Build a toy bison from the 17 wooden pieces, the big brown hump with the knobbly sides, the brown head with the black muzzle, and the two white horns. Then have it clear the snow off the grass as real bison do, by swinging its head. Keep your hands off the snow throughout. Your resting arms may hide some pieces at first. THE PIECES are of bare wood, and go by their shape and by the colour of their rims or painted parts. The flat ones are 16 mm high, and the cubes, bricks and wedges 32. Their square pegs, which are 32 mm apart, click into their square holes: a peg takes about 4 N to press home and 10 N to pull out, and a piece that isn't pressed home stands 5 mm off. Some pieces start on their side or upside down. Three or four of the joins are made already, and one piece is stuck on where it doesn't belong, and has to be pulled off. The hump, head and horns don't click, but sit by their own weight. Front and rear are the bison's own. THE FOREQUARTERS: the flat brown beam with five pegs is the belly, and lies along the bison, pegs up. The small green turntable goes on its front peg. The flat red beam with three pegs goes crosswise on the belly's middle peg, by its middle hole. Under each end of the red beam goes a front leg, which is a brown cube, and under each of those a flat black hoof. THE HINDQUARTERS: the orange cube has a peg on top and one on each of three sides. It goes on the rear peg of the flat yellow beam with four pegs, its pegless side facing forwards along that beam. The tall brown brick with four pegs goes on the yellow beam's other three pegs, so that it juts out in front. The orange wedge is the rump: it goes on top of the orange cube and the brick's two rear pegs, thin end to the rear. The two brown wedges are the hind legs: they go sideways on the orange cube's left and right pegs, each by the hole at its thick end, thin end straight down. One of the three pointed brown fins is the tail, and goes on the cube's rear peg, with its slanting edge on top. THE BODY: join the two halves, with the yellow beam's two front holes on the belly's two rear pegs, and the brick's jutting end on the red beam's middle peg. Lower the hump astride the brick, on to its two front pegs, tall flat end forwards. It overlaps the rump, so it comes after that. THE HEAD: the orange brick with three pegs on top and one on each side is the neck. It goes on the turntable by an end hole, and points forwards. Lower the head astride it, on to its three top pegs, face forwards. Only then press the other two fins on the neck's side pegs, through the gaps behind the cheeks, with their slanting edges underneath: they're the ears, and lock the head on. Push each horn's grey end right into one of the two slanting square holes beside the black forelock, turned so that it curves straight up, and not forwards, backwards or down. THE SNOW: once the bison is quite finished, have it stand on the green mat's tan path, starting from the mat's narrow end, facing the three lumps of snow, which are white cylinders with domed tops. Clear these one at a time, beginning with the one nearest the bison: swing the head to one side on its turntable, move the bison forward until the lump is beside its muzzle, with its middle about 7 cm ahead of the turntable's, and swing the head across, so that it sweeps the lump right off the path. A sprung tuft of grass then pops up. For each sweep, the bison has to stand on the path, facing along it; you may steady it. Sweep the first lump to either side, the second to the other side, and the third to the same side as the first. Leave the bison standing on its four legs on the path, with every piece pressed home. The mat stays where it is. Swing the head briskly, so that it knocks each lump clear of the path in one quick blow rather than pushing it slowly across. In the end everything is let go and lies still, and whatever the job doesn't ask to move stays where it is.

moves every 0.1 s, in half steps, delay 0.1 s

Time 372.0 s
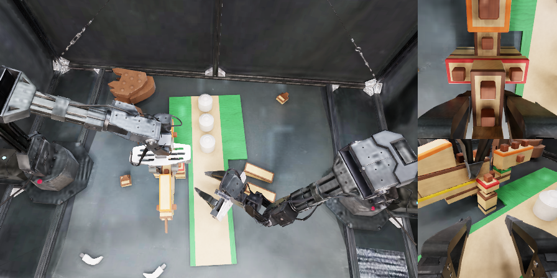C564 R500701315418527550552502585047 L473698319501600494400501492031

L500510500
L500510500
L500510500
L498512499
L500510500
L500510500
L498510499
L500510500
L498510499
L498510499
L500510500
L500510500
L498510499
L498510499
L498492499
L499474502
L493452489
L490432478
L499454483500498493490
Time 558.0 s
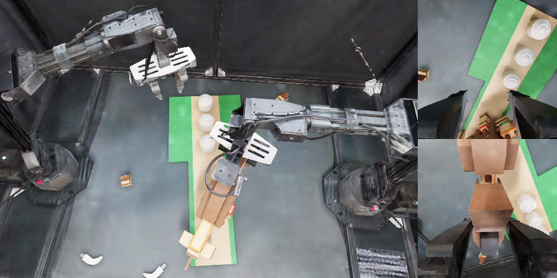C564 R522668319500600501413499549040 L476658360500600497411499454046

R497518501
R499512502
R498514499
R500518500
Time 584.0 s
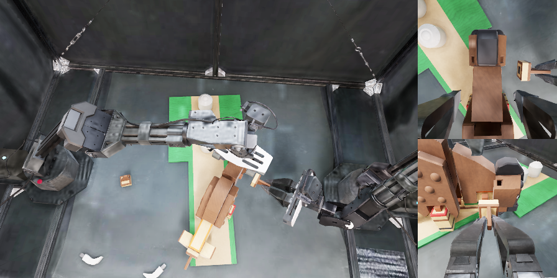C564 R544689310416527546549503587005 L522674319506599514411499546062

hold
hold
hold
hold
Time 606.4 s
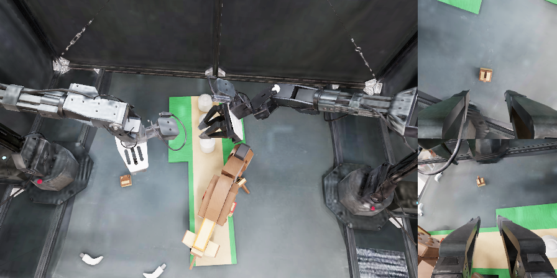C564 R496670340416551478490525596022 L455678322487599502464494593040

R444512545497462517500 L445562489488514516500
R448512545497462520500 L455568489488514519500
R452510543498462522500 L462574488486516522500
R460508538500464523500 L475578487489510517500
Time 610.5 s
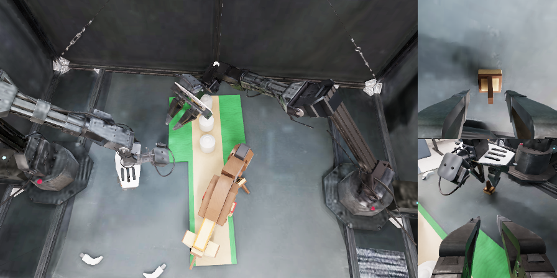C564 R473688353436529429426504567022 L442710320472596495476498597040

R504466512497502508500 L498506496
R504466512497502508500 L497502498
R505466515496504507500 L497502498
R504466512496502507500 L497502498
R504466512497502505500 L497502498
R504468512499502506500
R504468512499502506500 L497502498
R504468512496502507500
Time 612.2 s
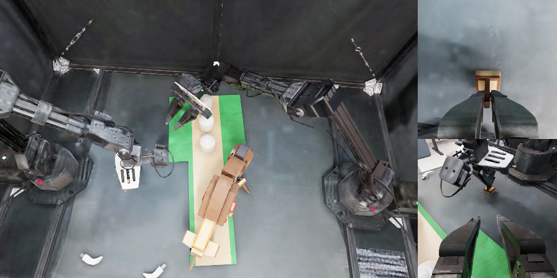C564 R473687353436529429426503567022 L441711320472596495476498597005

R505468510496502507500
R505470510497502505500 L500468500
R505468510497502505500 L500438500
R505470510497502505500 L509432501499516490497
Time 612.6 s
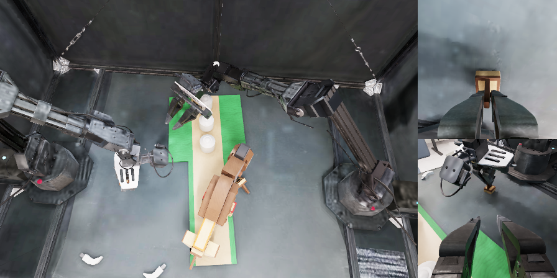C564 R473687354436529429426503568022 L440709320470595495476498597005

R506468513496502507500 L516442501498530480496
R505470510497502505500 L525452501500540477497
R505468510497502505500 L528456504500542477497
R505468510496502507500 L537458504500544477496
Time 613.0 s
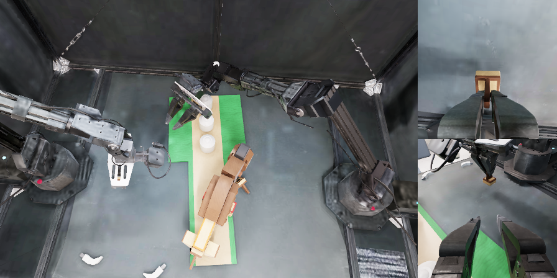C564 R473687354436529429426503568022 L441702319476597498489500599005

R505470510497502505500 L541460507502544478497
R505468510497502505500 L548462506503544480497
R505468510496502507500 L554462508504544482496
R505468510496502507500 L559466508505544484497
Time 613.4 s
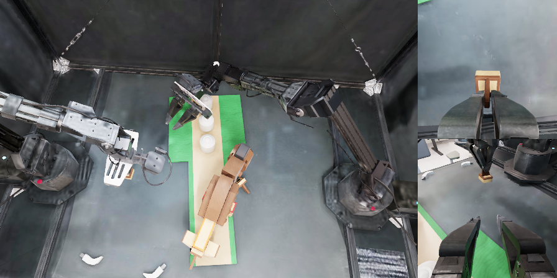C564 R473687354436529429426503568022 L446697320486599503517499599005

R505468510497502505500 L561470508507546485497
R505468510497502505500 L567476506506546490497
R505468510497502505500 L570480508508546491497
R505468510497502505500 L572486510509544494497
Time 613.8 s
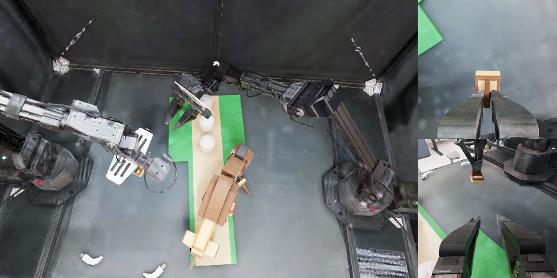C564 R473687354436529429426503568022 L457692321494599509547494588005

R505468510496502507500 L570490508509546496497
R506468513496502507500 L568494507508546498497
R505468510497502505500 L568496507510546499497
R504468512499502506500 L564502507509544501497
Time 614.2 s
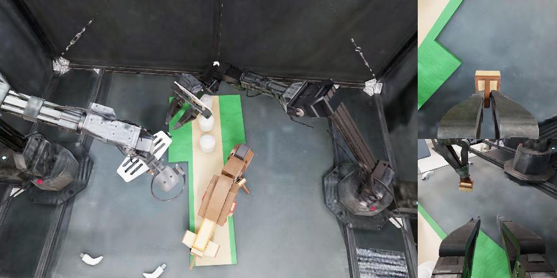C564 R473687353436529429426503567022 L467692322497599516570491571005

R504468512499502506500 L561504508511544502497
R504468512496502507500 L555508506510544504497
R504466512496502507500 L549512505508544505497
R504468512496502507500 L543516503509544508497
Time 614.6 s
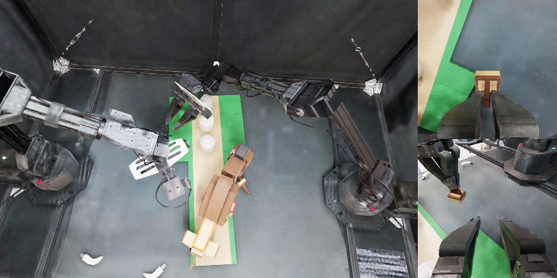C564 R473687353436529429426504567022 L475695323498598522587491549005

R504468512499502506500 L538520503509542508497
R504466512497502508500 L529524502508542510497
R504468512499502506500 L523526500507538511497
R504468512497504505500 L519514500504524505497
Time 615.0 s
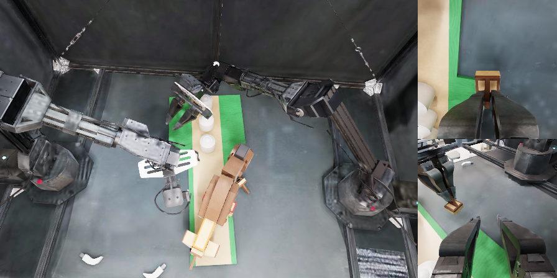C564 R473688353436529429426504567022 L479700323496596527596496527005

R504468512496504507500 L514512500503512499497
R504466512496502507500 L513512499
R505466510497502508500 L510512499
R505468510496502507500 L504514500
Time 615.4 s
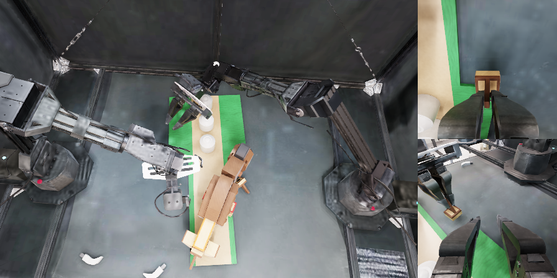C564 R473688354436529429426504568022 L481705322496596529599499517005

R505468510497502505500 L503512499
R505468510497502505500 L503514499
R505468510497502505500 L503512502
R505468510497502505500 L502510501
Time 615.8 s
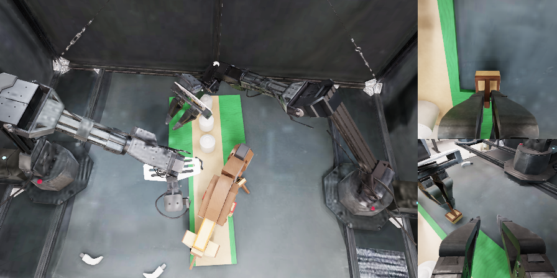C564 R473688353436529429426503567022 L481708322496596529599499516005

R505468510496502507500 L503504502
R505468510497502505500
R504468512497502505500 L503496499
R504468512496502507500 L502496501
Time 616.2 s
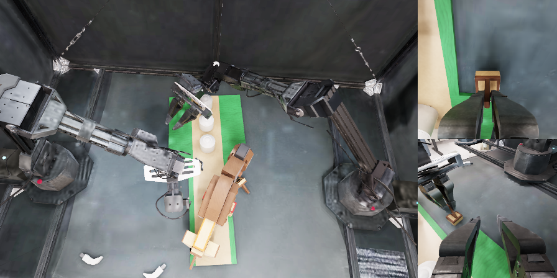C564 R473687353436529429426503567022 L481710322496596529599499516005

R505468510497502505500 L503496502
R505466510496502507500 L502496501
R505468510497502505500 L502494501
R504468512497502505500 L504494500
R505468510497502505500 L503494502
R504466512497502508500 L504494500
R505468510496502507500 L503494502
R504468512496504507500 L504494500
R504468512496504507500 L503494499
R504468512497502505500 L503494502
R505468510497502505500 L503494502
R505468510497502505500 L503494502
R505468510497502505500 L504500500
R505468510497502505500 L504506500
R505468510497502505500 L502512501
R505468510497502505500 L502514501
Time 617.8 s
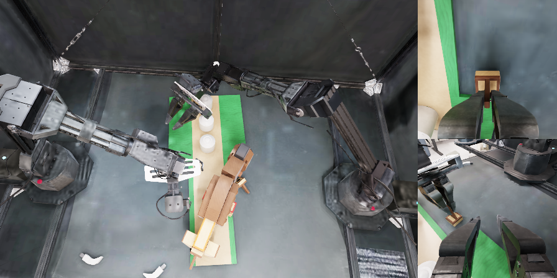C564 R473687354436529429426503568022 L481710322497596529599499516005

R505468510496502507500 L500508500
R505470510499502506500 L501504503
R503476507
R503478502 L501504503
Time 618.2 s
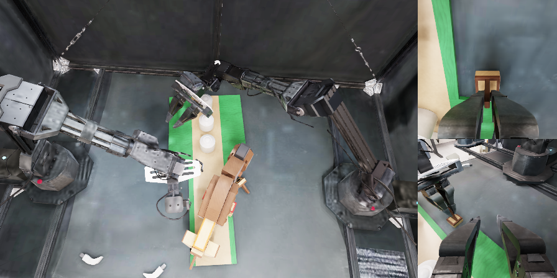C564 R474687355435528429427504568022 L481712322497596529599499516005

R502478501
R502478501 L501504503
R502478501
R502478501
R502478501
R502480501
R502486501
R502494501 L503502502
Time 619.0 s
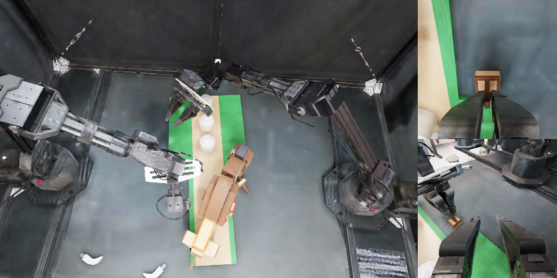C564 R474684355435527429427503568022 L481712322497596529599499516005

R502496501
R502496501
R502496501
R502496501 L501504503
R502496501
R503496499
R502496501
R502496501
R502496501
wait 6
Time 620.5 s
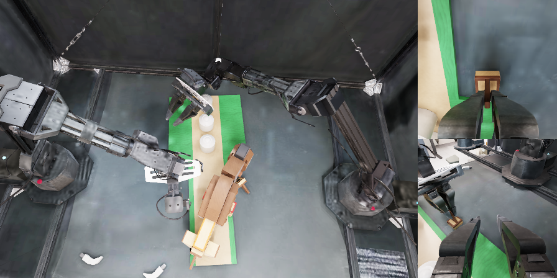C564 R474684355435527429427503568022 L481712322497596529599499516005

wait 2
R501474487502498504505 L502502501498500499519
R501446472503496507505 L502502501498500499519
R502426463506494509500 L501502503500500500513
R500444467506494506500
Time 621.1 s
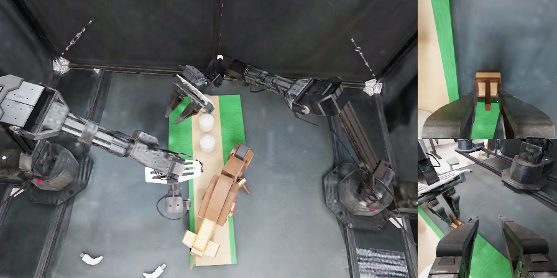C564 R475678354434526429427500568026 L481712322497596529599498515022

R498450454506500509500 L500468496
R500450443507506511500 L503436488
R496460453511518516500 L506410480
R495478466514524516500 L503398476497502493500
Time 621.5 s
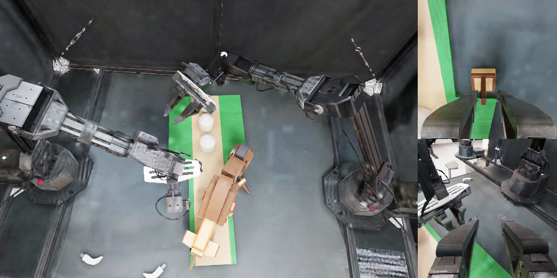C564 R475667348431525432429491569026 L480709322494595530599501517022

R494496482510522511500 L503414480497502493500
R494502487512520507505 L483424489499502494500
R496504488514518508505 L464426494
R496502483514520508500 L448424496
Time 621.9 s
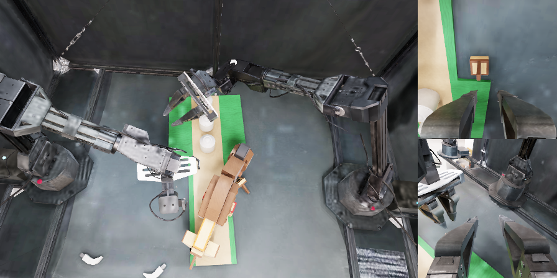C564 R476664346421524443439480576028 L479698319494595530599501517022

R495506485510512504500 L459446498
R495506485512514503500 L453452499
R497506486518516504500 L443450500
R496508483518516504500 L441448501
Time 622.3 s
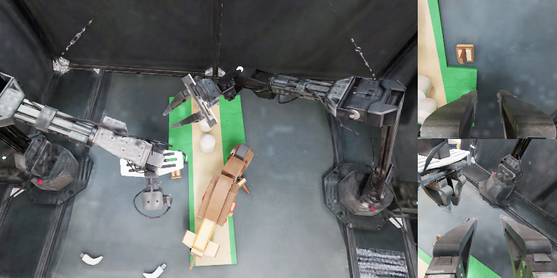C564 R476663345414525456450467580030 L470688319496595530599499517022

R496506481523518505500 L438450501
R494506480527522505500 L435452502
R496508481534524502500 L431450504
R496508481535524501500 L430452503
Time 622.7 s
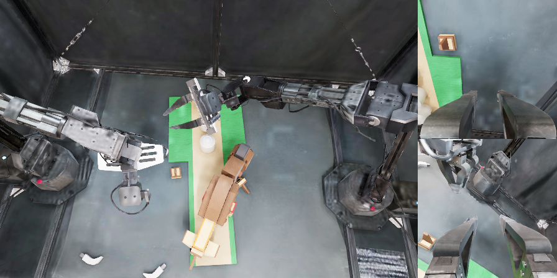C564 R476661343408527472462450578030 L459680320496595530599499517022

R496512481535522496500 L430452503
R497514479534520495500 L429454505
R497514482533516492500 L429452505
R497516482530514490500 L430452503
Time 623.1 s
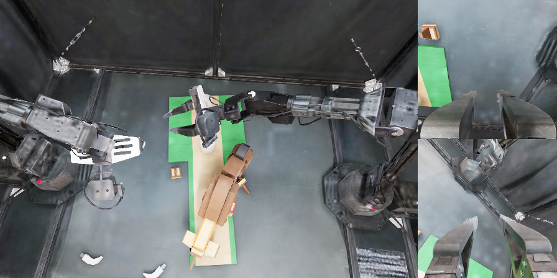C564 R476660341405531490471433569030 L448673321497595530599498516022

R497516486524512492500 L439458504
R496516483526512488505 L461476502
R497518482531514484505 L484490499
R498518477536512480500 L496498500
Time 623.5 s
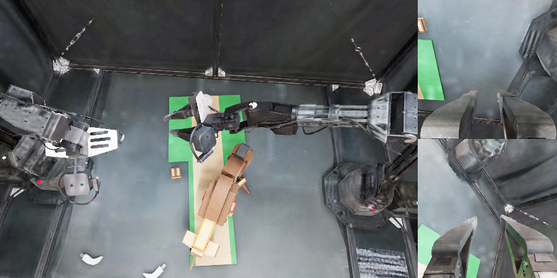C564 R477660339407536507473421555033 L438666321497596529599498516022

R498520477537512478500 L498498499
R495516478538510474500
R494512480537508471500
R492508479529510469500
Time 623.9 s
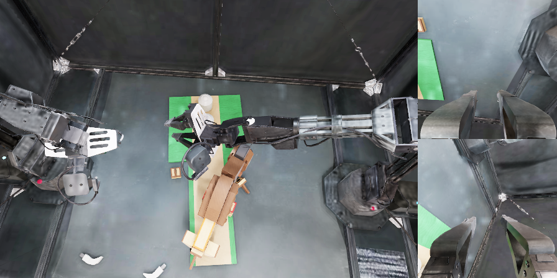C564 R478661336412543521467414538035 L437666321497596529599498516022

R492514476525510468500
R489520476524506465500
R489526479524504461500
R489528479521502459500
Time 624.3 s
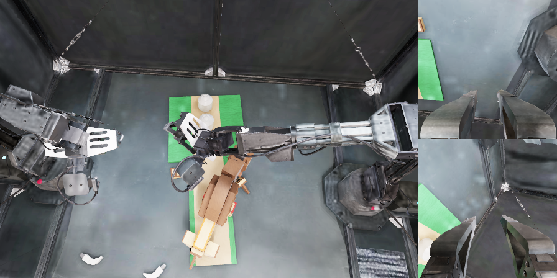C564 R478660333422553534452415523035 L437666321497596529599498516022

R489526479518502457500
R491530480514498455500
R490530478512496454500
R491528480507494455500
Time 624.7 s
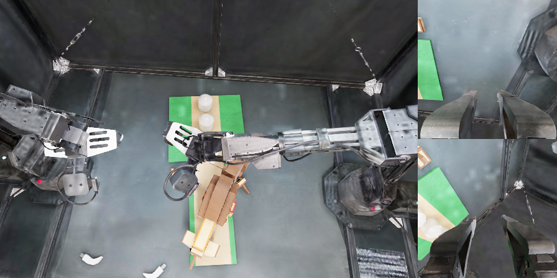C564 R478663331438566542432428513035 L437666321497596529599499516022

R492530479505492454500
R492530479503488454500
R492530479498486454500
R491530480494482456500
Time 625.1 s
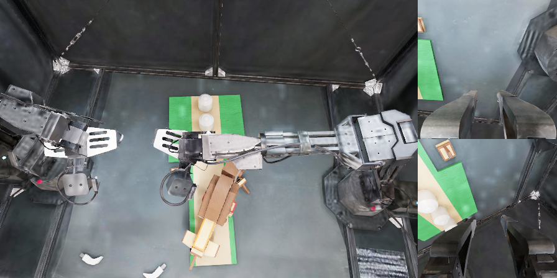C564 R478665328458581540412452505035 L437666321497596529599499516022

R493530484492482460500
R495534485491480461500
R496538491489480460500
R496554488492484467500
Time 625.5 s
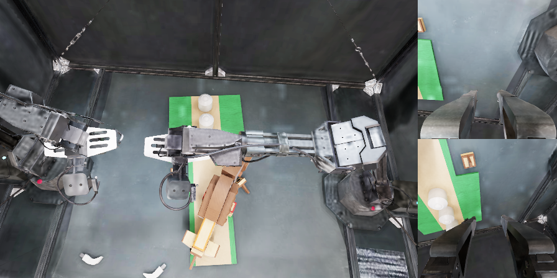C564 R478668323474592531403475494035 L437666321497596529599498516022

R497570482495488471500
R496584481498492477500
R498592485501496479500
R496568488502496485500
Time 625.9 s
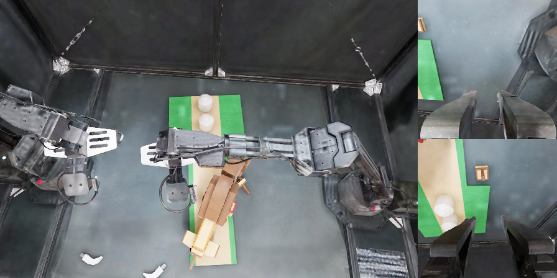C564 R478678322487596525401489489035 L437666321497596529599498516022

R497568489502498485500
R498566492503498488500
R496566491503498488500
R498552492502498489500
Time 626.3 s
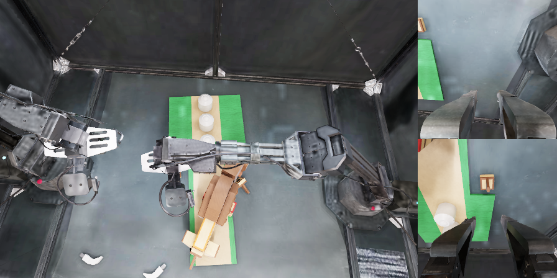C564 R478687321493596525401496489035 L437666321497596529599498516022

R499548494503498492500
R496542495
R498544496
R499546497503498495500
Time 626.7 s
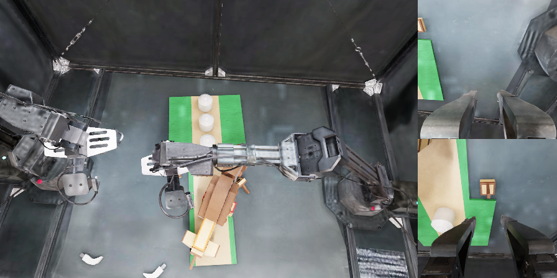C564 R478691321494597525401497488035 L437666321497596529599498516022

R501544498503498495500
R503544499503500495500
R503542499503500495500
R503540499501500494500
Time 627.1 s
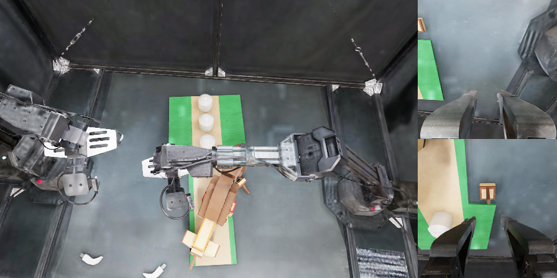C564 R478694321494597525401497487035 L437666321497596529599498516022

R503534499501500494500
R503530499501500494500
R503528499504500493500
R504526500504500493500
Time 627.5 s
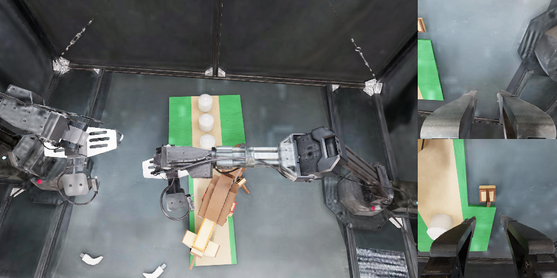C564 R478696321494597525401497487035 L437666321497596529599498516022

R502524501503500495500
R501522498
R502522501
R502522501
R502522501
R501520498
R502522501
R502516501
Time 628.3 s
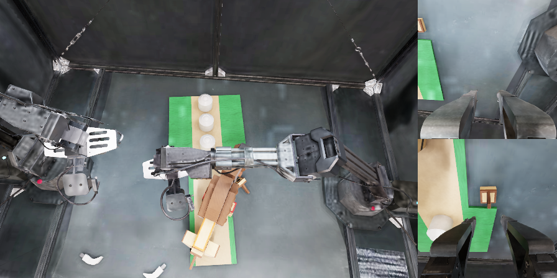C564 R478697321495597525401498487035 L437666321497596529599498516022

R500514500
R500514500
R501514498
R500512500
R500512500
R500512500
R500512500
R501512498
R501508498
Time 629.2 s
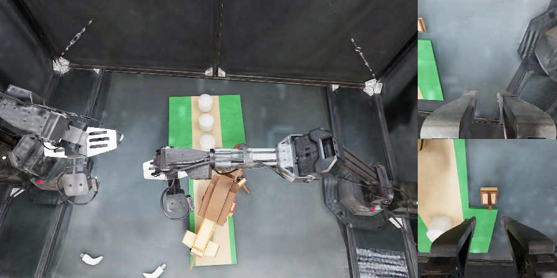C564 R478698321496597525401499487035 L437666321497596529599498516022

R499504497
R499502497
R499504497
R499504497
R499504497
R499502497
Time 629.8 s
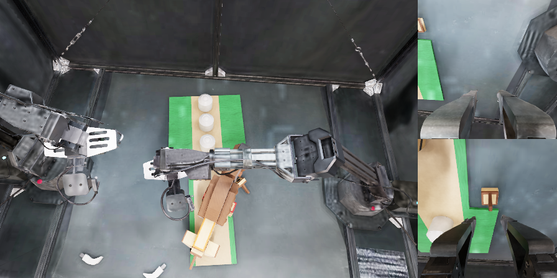C564 R478699321496596526401500487035 L437666321497596529599498516022

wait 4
R498518503
R496530510
R496536510
R501530510
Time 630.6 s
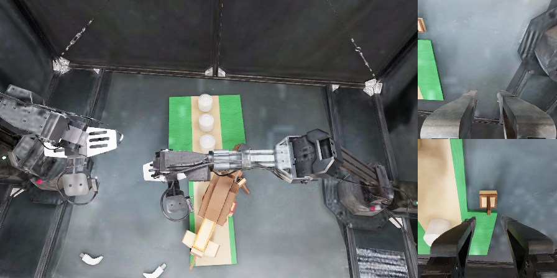C564 R478701321496596526401499487035 L437666321497596529599498516022

R503526514
R503526514
R503526514
R505524515
